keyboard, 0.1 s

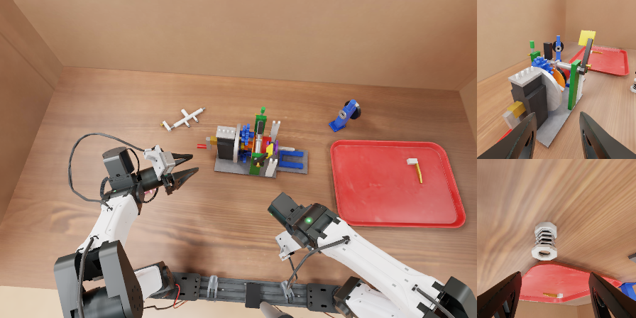R 226 772 128, 37 90 22, -49 -2 87, 62. L -117 687 283, 89 13 43, 44 -2 -90, 41. Camera 868, 1 92 40, 100 -2 0

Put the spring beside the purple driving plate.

R> d1 s2 l1
